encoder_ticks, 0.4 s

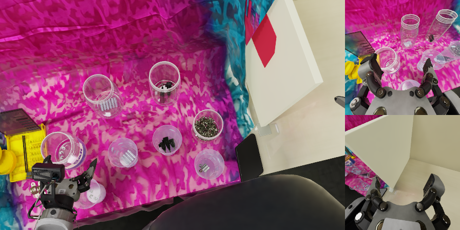R joints -96 -70 148 -118 -13 -48 74, 354 -440 347, 88 39 -28, 40 -92 -2, 121. L joints 121 -83 -105 -127 76 -23 -20, 355 272 193, 89 -25 -38, -27 -96 -1, 109. Camera 195 36 1046, 25 -6 -97, -23 -97 0
955,1253,3729,704,1903,1502,2887,121,3427,1108,858,603,2908,1781,1820,109

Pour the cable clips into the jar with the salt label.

955,1253,3729,704,1903,1502,2887,121,3653,1074,822,638,2997,1737,2150,108
